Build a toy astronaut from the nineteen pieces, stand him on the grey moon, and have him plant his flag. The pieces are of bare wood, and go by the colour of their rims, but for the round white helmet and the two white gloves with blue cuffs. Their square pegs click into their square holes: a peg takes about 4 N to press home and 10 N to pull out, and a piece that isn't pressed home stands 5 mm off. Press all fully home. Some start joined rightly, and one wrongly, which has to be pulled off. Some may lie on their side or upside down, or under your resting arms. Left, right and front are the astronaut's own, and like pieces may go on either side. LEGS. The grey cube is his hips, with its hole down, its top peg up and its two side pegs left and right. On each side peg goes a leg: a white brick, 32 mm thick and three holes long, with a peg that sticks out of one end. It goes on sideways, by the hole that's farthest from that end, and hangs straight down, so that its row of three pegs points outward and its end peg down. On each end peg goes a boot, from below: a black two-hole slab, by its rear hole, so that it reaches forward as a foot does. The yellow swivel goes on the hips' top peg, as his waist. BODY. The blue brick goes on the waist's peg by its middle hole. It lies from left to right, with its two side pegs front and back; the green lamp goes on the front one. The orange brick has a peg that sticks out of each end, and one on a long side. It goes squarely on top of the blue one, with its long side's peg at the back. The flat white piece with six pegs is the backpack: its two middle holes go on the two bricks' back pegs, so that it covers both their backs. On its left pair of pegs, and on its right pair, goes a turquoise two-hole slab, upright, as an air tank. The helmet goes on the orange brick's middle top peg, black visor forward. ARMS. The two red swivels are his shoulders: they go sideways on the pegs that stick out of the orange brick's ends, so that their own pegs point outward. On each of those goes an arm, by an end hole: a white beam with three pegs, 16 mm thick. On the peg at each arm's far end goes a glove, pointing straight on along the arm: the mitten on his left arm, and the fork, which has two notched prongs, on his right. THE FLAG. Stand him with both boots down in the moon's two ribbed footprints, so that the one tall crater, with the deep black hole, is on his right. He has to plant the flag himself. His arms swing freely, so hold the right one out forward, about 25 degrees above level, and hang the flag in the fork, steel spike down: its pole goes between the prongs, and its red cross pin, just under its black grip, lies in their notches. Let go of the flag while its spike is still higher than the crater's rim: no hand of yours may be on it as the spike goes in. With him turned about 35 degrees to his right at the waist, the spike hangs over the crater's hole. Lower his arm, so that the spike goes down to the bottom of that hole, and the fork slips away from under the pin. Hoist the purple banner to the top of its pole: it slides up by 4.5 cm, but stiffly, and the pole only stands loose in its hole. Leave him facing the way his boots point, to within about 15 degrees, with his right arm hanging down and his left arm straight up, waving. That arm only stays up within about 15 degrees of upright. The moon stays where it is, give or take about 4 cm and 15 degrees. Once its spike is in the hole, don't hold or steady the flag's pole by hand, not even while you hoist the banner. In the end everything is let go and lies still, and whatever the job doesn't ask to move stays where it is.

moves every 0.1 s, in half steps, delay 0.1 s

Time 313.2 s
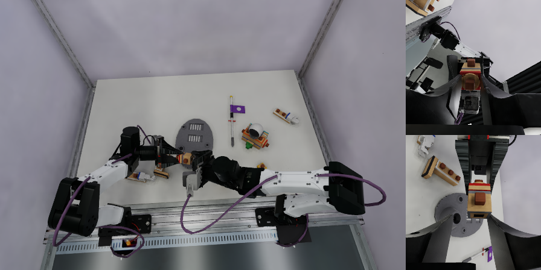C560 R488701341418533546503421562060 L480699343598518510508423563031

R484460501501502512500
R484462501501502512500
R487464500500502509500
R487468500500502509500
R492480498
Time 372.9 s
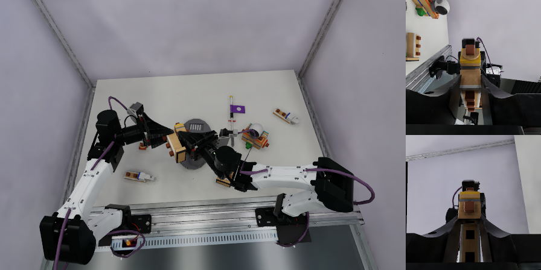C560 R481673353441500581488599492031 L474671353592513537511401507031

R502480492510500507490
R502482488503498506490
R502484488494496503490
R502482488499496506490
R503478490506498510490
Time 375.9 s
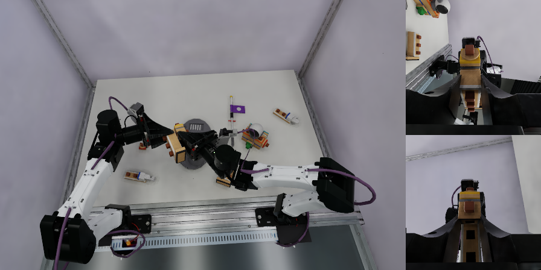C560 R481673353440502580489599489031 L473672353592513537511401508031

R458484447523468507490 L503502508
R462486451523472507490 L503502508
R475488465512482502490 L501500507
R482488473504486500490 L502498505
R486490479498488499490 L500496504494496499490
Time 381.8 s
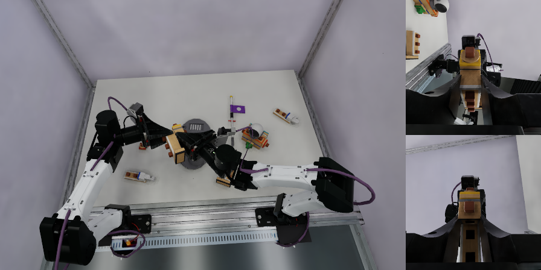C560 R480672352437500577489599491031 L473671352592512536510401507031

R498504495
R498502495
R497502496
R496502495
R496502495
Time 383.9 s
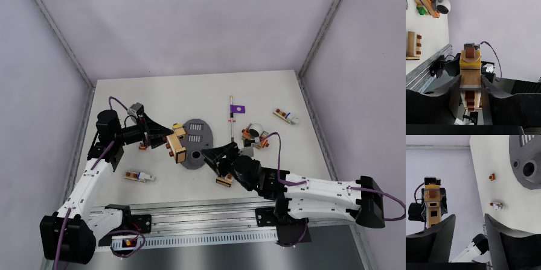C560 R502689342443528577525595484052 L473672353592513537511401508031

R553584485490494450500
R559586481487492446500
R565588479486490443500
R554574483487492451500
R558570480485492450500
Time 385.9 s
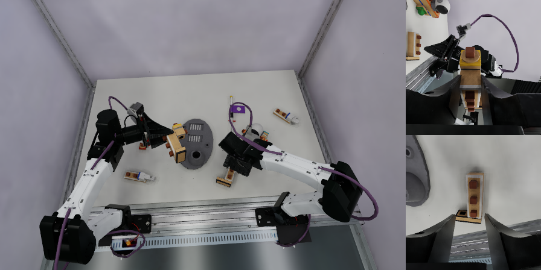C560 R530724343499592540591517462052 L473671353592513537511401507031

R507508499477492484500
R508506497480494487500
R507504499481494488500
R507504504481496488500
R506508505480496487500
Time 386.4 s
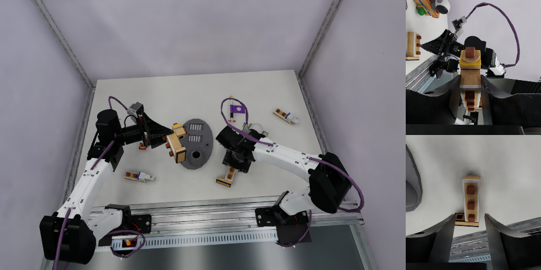C560 R531727345504595531592508462052 L473671353592513537511401507031

R506506501481496488500
R505500498485496490500
R505496494488496492500
R506494492490496493500
R506494492492496494500
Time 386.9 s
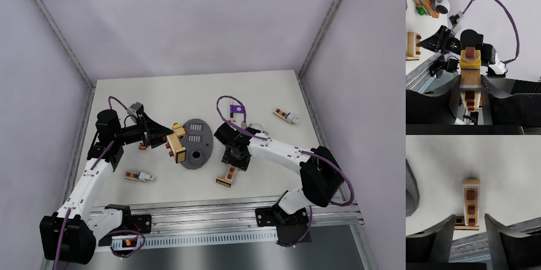C560 R531728347507596527592504461052 L473671353592513537511401507031

R505494494492496494500
R505496494492496494500
R505498494493498496500
R505500494495498497500
R503500495
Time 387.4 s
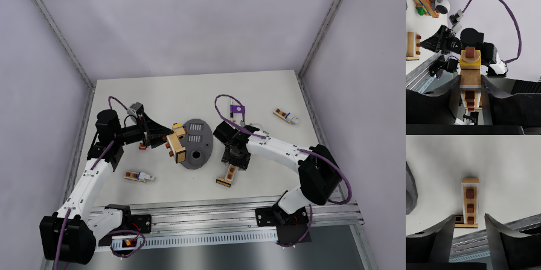C560 R531727347509597524593501463052 L473671353592513537511401507031

hold
hold
R496498503
R496500503
R496500503
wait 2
R494512512504500502508
R489522521505502503508
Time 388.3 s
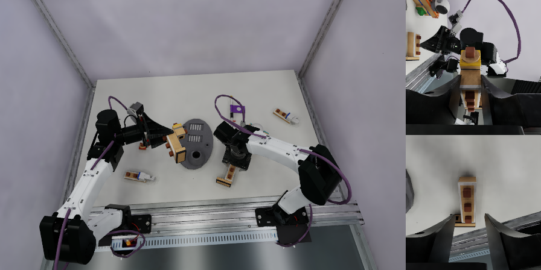C560 R532727346510597523593499463053 L473671353592513537511401507031

R489534526505502503506
R494542524
R503548520
R509550514
R511544506
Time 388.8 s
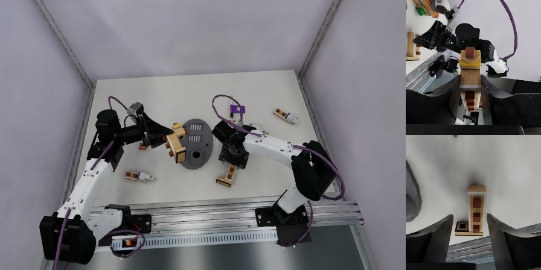C560 R530732350508597525593502462059 L473671353592513537511401507031

R511540501
R512534499
R515536497
R517536498497500496500
R515532497
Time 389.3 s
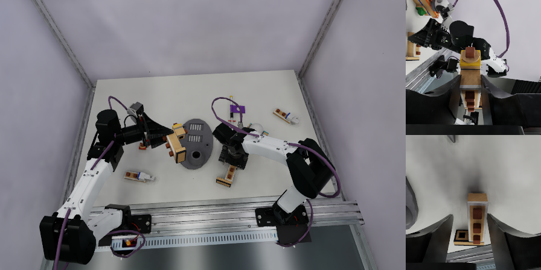C560 R530736351507596526593503462059 L473671353592513537511401507031

R514530494496500495500
R515530492496500495500
R516528490496500495500
R516524490
R514520489
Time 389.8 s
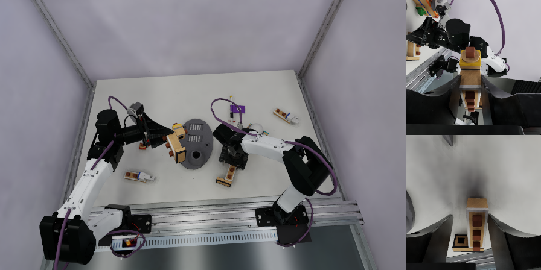C560 R530739352508596525593502462060 L473671353592513537511401507031

R514518489
R513518489
R515518488
R512514490
R507508495
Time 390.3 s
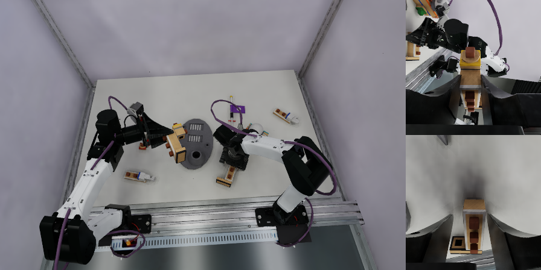C560 R531740351509597524593501462060 L473671353592513537511401507031

hold
hold
hold
R500500500500500500460
R501500498500500500460
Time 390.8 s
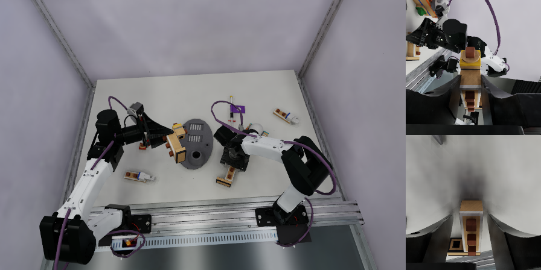C560 R532741351509597524593500462054 L473671353592513537511401507031

R501500498500500500460
R500500500500500500470
R500500500500500500470
R500500500500500500470
hold
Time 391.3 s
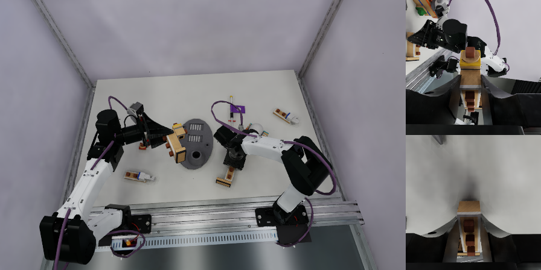C560 R532741351509597524593500462032 L473671353592513537511401507031

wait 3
R505478494496500498490
R511454488495500497490
R493432496498500504490
R471408512505498516490
R448410531511498535490 L500494500505500498490
R440424534512500547490 L501488503513502497490
R442438533511498553490 L512484508526508498490
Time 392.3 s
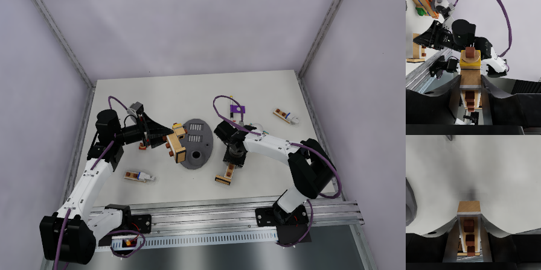C560 R530733351505597523593504463032 L473671353592512537511401506031

R435440538513498558490 L520482513535514498490
R431434541517494563490 L531484514542520497490
R434430540519490564490 L538486513545524496490
R437424539522488563490 L542482506549528496490
R439416540526486563490 L539480502554528496490
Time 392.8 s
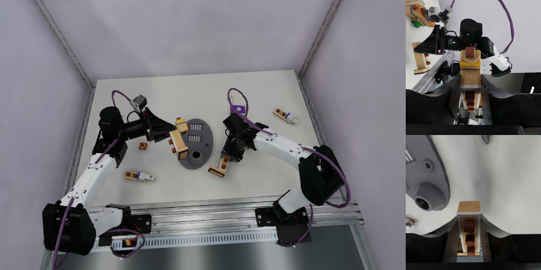C560 R523727357476593527586533462032 L477669357594505534509401487031

R441406539530482563490 L538480500556528495490
R445398537533480562490 L539478498559528495490
R450390535537478560490 L540478496560526493490
R454384532539478559490 L541478494560526493490
R462380525542474558490 L539478493561524491490
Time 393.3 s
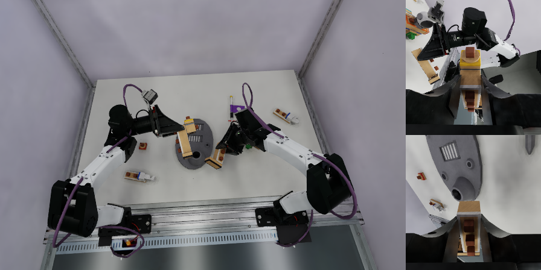C560 R517716362449578535574561472032 L484670358598495520503408461031

R467376521546472555490 L538480492561524491490
R473374513549470553490 L538486492561522491490
R476370508552470552490 L539490491558522492490
R483370498554468548490 L540500496549518492490
R490370493558466546490 L543506500541514494490
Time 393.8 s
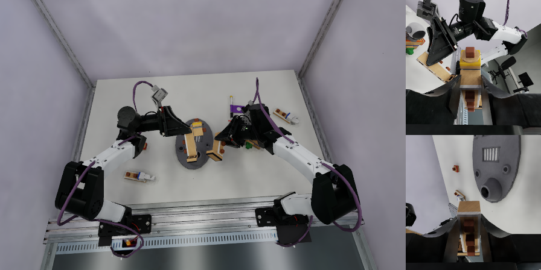C560 R515703366427555542557582491032 L490671357599488503493423436031

R497372485560464540490 L548498498530512495490
R500374478564464538490 L553486494521510495490
R503380468564464533490 L540480496515506497490
R507384461565462531490 L526484502508502497490
R511392452568462526490 L514492512
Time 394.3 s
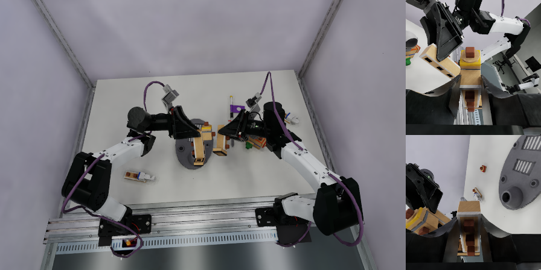C560 R517688365413528541539590520032 L498671354599486492485434427031

R516400447569462522490 L511494514
R518410439570462518490 L510494516
R519418438567464514490 L511494514
R513434448555470511490 L509496514
R515446458551478506490 L506500510
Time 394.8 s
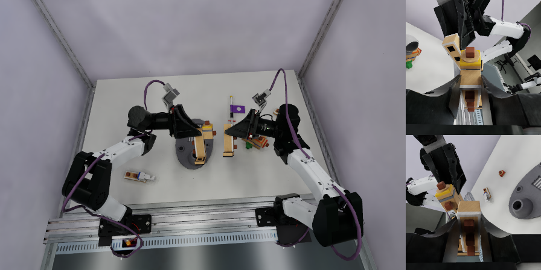C560 R521676358405507532523583551032 L498670355599485492484436425031

R519456467550486503490 L504502505
R517466475541492503490 L503502504
R503470477533492501490
R488474480524490501490
R480480483518490500490
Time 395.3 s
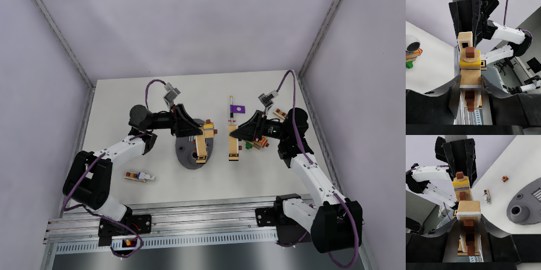C560 R524673355404500528519573565032 L499670356599486494486434426031

R477482484515490501490
R476482485512492502490
R477482488512492502490
R480484494512496502490
R486484497512498502490
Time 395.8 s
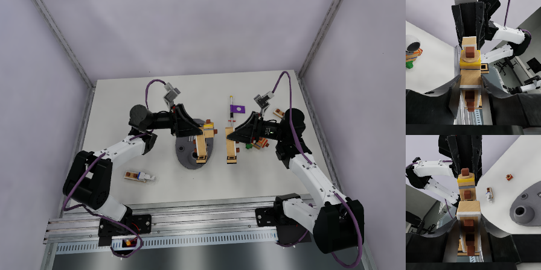C560 R521673352403500523516572568032 L499670356599486494486434426031

R491482500512500502490
R493482501512500502490
R493482501512500502490
R494482499511498501490
R496482500510498503490
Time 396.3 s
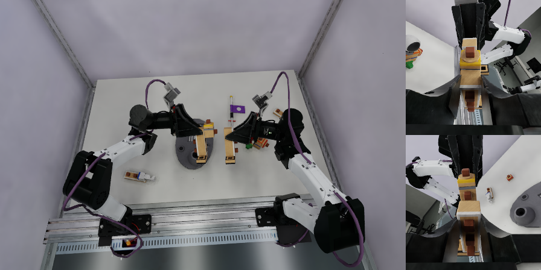C560 R520673352403500523515571568032 L499670356599486494486434426031

R497484501508500502490
R497486501506500501490
R498490499
R500490500
R502490501
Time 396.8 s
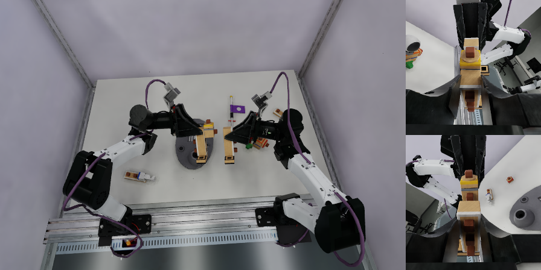C560 R519672352402498522515569571032 L499670356599486494486434426031

R502492501
R502496501
hold
hold
hold
R493504501501504503490
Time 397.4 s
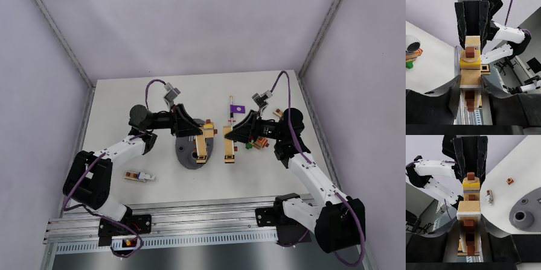C560 R519671352402498522515568572032 L499670356599485494486434426031

R488506501503508506490
R484508501506510510490
R488510498504508509490
R488514498499506506490
R486510502498504504490
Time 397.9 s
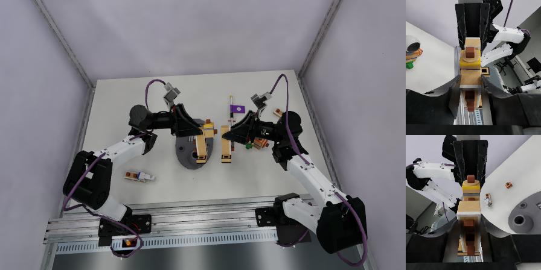C560 R517670353403495525515566573032 L499670356599485494486434426031

R482512500
R485514499
R490514502
R496514503
R496514503
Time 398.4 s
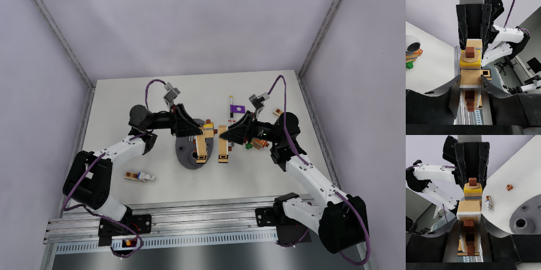C560 R515670352404494526515566573032 L499670356599485494486434426031

R497514501
R497514501
R498514499
R498514499
R499512497
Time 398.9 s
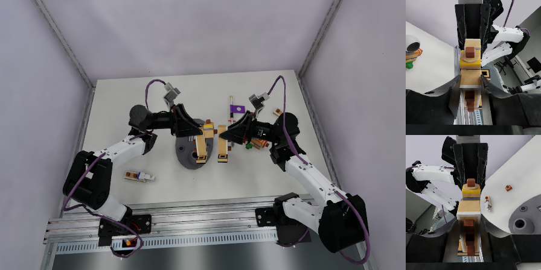C560 R515671353404494526516566573032 L499670356599485494486434426031

R498506499
hold
hold
hold
hold
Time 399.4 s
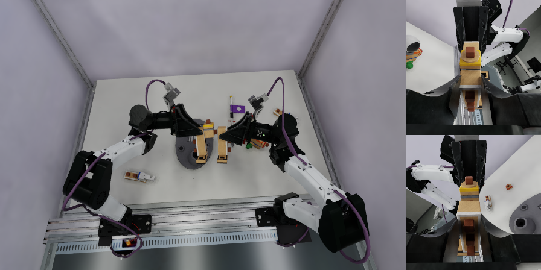C560 R515672353404494526515567573032 L499670356599485494486434426031

R496502498
R493504496
R490504497
R489504499
R491502500
R489502499
R492502498
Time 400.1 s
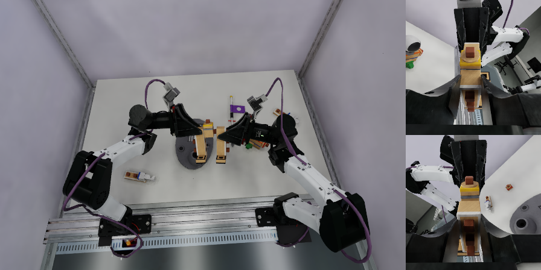C560 R514672353404494527516567572032 L499670356599486494486434426031

R492502498 L504500497
R493502496 L504500497
R493502496 L504500497
R493502496 L504500497
R493502496 L504500497
R493502496 L504500497
R493502496 L505500496
R493502496 L505500496
R493502496 L505500496
R493502496 L505500496
R493502496 L505500496
R493502496 L505500496
R492508498502494496490 L505500496
R494514499505490494490 L505500496
R492516494496490495490 L505500496
R493518487487490495490 L505500496
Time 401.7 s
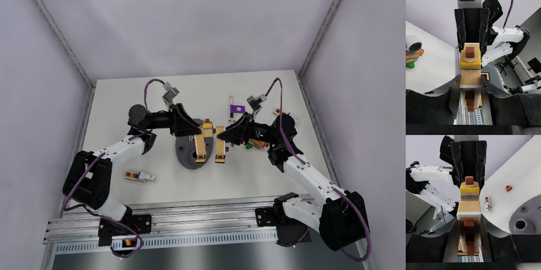C560 R513672353404493527516566573032 L498670356599486494486434426031

R496520491491492495490 L505498494
R497524496499494493490 L507498495
R497526489490492493490 L507498495
R494526481482492495490 L507498495
R495528488485492494490 L506498497
R496528495492494494490 L507498495
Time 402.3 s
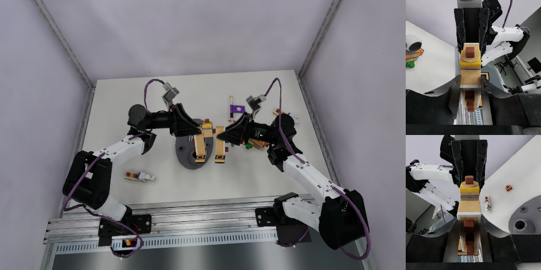C560 R513672353404493526515566573032 L498671356599486494486434426031

R496518495494494495490 L506498497
R496510495496494495490 L506498497
R496504498496496495490 L506498497
R496498500497496496490 L506498497
L506498497
L506498497
L506498497
R496498498 L506498497
R496498498 L506498497
L506498497
L507498495
L506498497
R496498498 L506498497
L506498497
L506498497
R496498498 L506498497
L506498497
R494496495503494495490 L506498497
R489494490508492493490 L506498497
R490488493501494494490 L506498497
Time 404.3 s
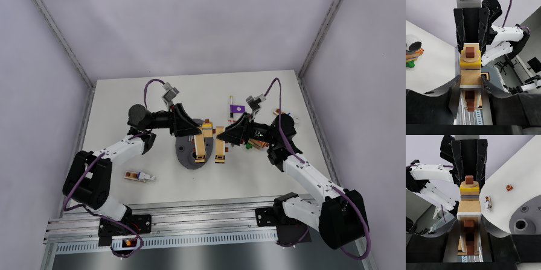C560 R513672353404493526515566574032 L498671356599486494486434426031

R492484494493494496490 L506498497
R491486486499492497490 L507498495
R490488479508490497490 L507498495
R490482484504492500490 L507498495
R490474488497494501490 L507498495
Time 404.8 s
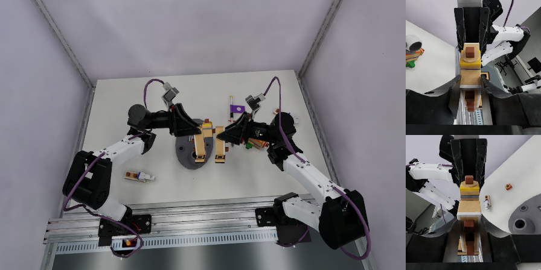C560 R513672353403495525516566574032 L498671356599486494486434426031

R491478482500492500490 L507498495
R490484477507490499490 L507498495
R491488482505490498490 L507498495
R492490489503492499490 L509498496
R492492494501494498490 L509498496
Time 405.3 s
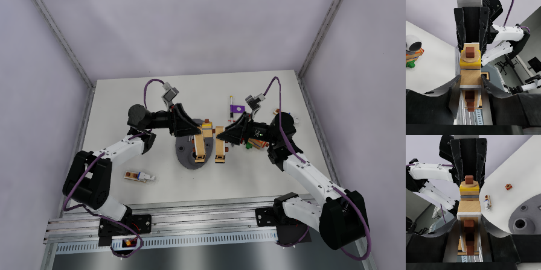C560 R513672353403495525516566573032 L498671356599486494486435426031

R493496496499496497490 L509498496
R494500499 L509498496
R494500499 L509498496
R494500499 L509498496
R494500499 L509498496
R494500499 L509498496
R494500499 L509498496
R494500499 L509498496
R494500499 L509498496
R494500499 L509498496
R494500499 L509498496
R494500499 L509498496
R494500499 L509498496
R494500499 L509498496
R494500499 L509498496
R493494496505494498490 L509498496
R490488493513490497490 L509498496
R492482498504494500490 L509498496
R492476503497496501490 L509498496
R490474493504492500490 L510498494
R489474483513488500490 L510498494
R491468491508492502490 L510498494
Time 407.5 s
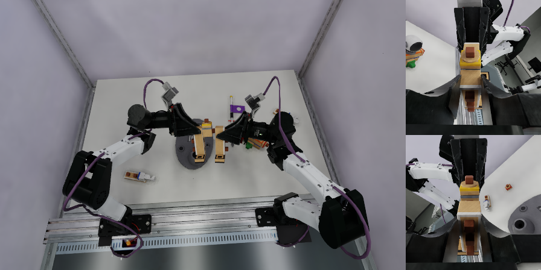C560 R513672353403495525516566574032 L498670357599486494486435425031

R494460499503496504490 L510498494
R491462491507494504490 L510498494
R490468481512490502490 L510500494
R495480488509492500490 L504502497
R497484494507496499490
R497488496504496500490
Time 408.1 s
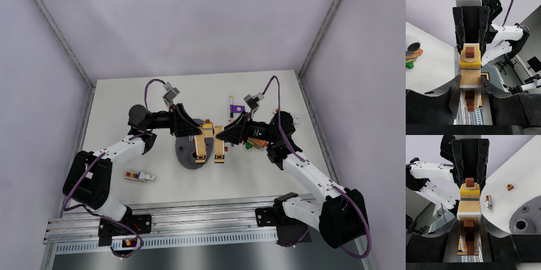C560 R512672353403495524515565574032 L499670356599485493485435426031

R498492499503498499490
R497498501501498498490
R499504502499498497490
R499506502
R499504502
R499504502
R499504502
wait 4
R494506499502496496490 L504496500
R486510497506494497490 L507494499501500498490
R487510495506494497490 L507494499
R487510495506494497490 L510490498
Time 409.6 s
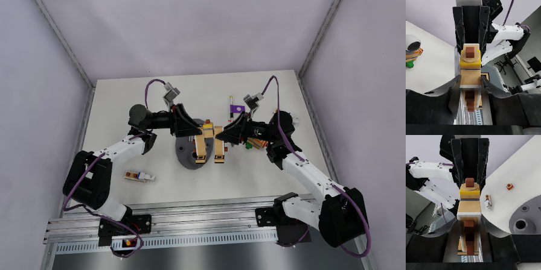C560 R512672353403495523514565574032 L499671356599486493486434426031

R486512493507494495490 L513488496502500496490
R484512492493494496490 L513488496
R485510490480496499490 L513488496
R487510491478498500490 L511488497
R486508493476498499490 L511490497
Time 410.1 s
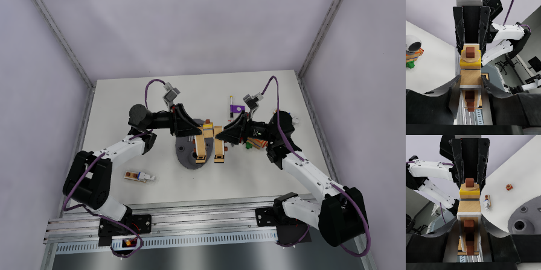C560 R512672353403495523514564575032 L499671356599486494486435425031

R489506494485498499490 L505492498
R492504498495500497490 L503494499503500499490
R494502499499500497490 L500496500
R495500502503500499490 L498498499
R494500499
R494500499
R493500501
R494500499
R494500499
R494500499
R494500499
R494500499
R493500501
R494500499
R494500499
R494500499
R494500499
R490506497491500500490 L505494498
R486510493481500502490 L511492497502500496490
R483514489475498501490 L515488497
R482518486470496500490 L518486496503498495490
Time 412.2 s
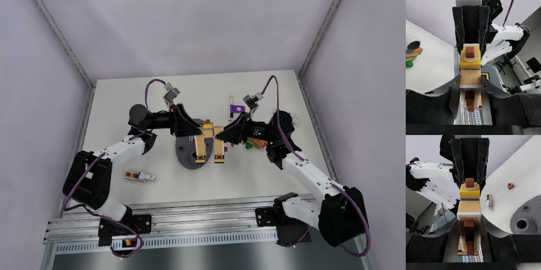C560 R512672353403495523514567573032 L499671356599486494486433427031

R481518488482496500490 L518486496505498496490
R482518491495494497490 L518486496507498495490
R482518491505494496490 L518486496510498494490
R482518491513492496490 L518484496510498494490
R484514492518492496490 L517486498509498496490
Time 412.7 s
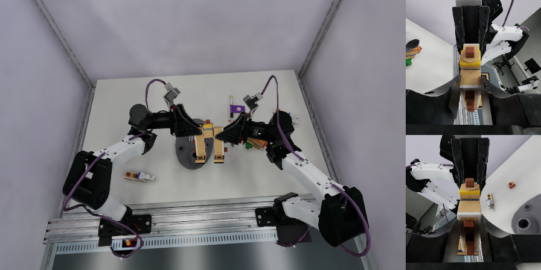C560 R512673353403495523514568572032 L499671356599487494486432428031

R484512492521492495490 L515486497507498495490
R488506492513494497490 L510488498
R490500493504498500490 L505492498501500498490
R492500494499498502490 L504492497
R493500496495500502490 L501494498
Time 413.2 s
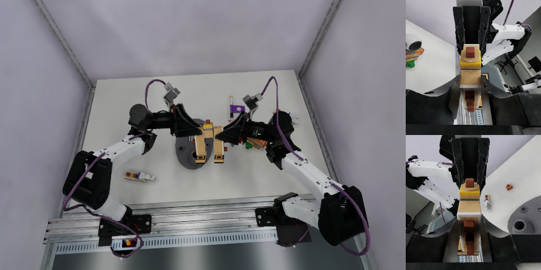C560 R511673353403495523514564575032 L499671356599487494486435426031

R496498498493502501490 L498496499
R496498500495502502490 L498496499
R494498499 L498496499
R494498499 L498496499
R496498500 L498496499
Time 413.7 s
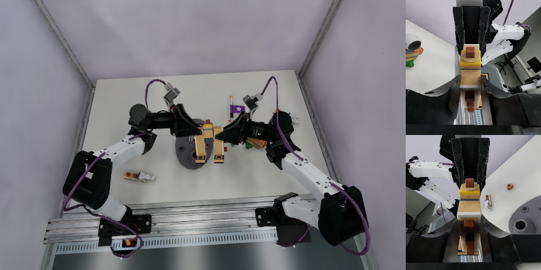C560 R511673353403495523514565574032 L499671356599487494486434426031

R496498500
R496498500
R496498500
R496498500
R496498500
R496498500
R496498500
R496498500
R496498500
R500498500500502500490 L493500501500500500490
R506498501503500499490 L490502502499500502490
R512496504504500500490 L486504502497500501490
R510496503 L486504502
R511496501500500500490 L486504502501500503490
R507496499 L486504502
R507496499 L486504502
R507496499 L486504502
R507496499 L486504502
R507496499 L487504503
R503496499 L488504501
R501496498 L490502497
R503496499 L492502498
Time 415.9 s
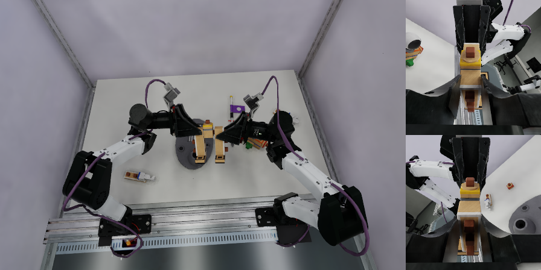C560 R512673353403495522513566574032 L498671356599487494487433427031

R503496499 L494502499
R502496501 L496502498
R502496501
R502496501
R502496501
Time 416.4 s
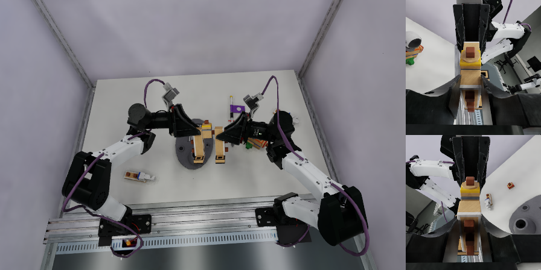C560 R512673353403495522513566574032 L498671356599488493487433427031

R502496501
hold
hold
hold
R514498498499500497490
R529498497496500495490
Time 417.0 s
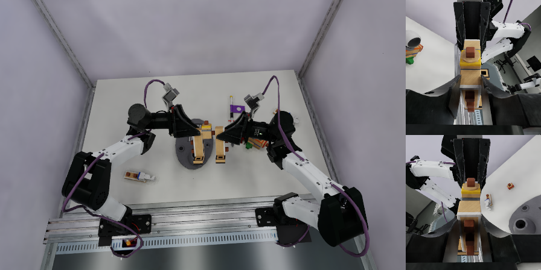C560 R513673353403495522513565574032 L497672356599488493486433427031

R534496495497500494490
R529498488498496495490
R520502483500494496490
R505502487502494496490
R493502492503494499490
